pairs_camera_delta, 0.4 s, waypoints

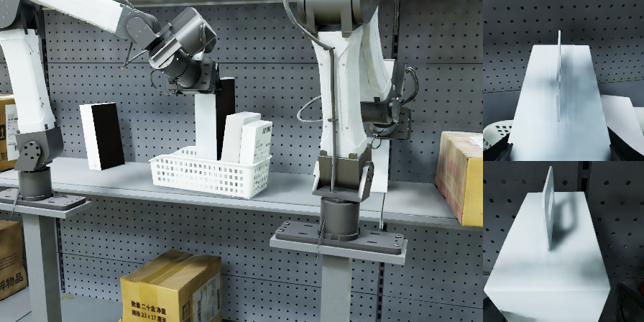R 310 -73 1124, 24 8 97, 97 5 -24, 71. L -72 -160 1104, 40 20 90, 91 6 -42, 48. Camera 305, 0 -98 -21

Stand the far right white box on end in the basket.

R: position x=+0 y=-17 z=+4 rotation rx=+2.6 ry=-0.1 rz=-1.1 grip=+1 | L: position x=-4 y=+56 z=+12 rotation rx=+1.0 ry=-0.5 rz=-0.3 grip=-6
